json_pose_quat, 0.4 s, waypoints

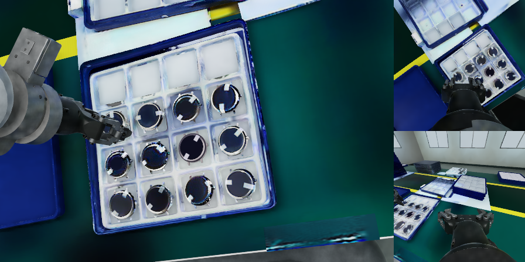R 296 -344 166, 77 21 -60, 27 -96 1, 102. L 299 107 47, 8 -5 -100, -56 -83 0, 51. Camera 114 -225 697, 22 29 -93, -12 -94 -32
{"right": {"position": [0.296, -0.344, 0.166], "rotation": [0.058, -0.886, -0.125, -0.443], "gripper": 0.102}, "left": {"position": [0.299, 0.107, 0.047], "rotation": [0.014, 0.954, -0.295, 0.047], "gripper": 0.051}}

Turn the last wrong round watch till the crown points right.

{"left": {"position": [0.309, 0.122, 0.047], "rotation": [0.013, 0.956, -0.289, 0.046], "gripper": 0.050}}
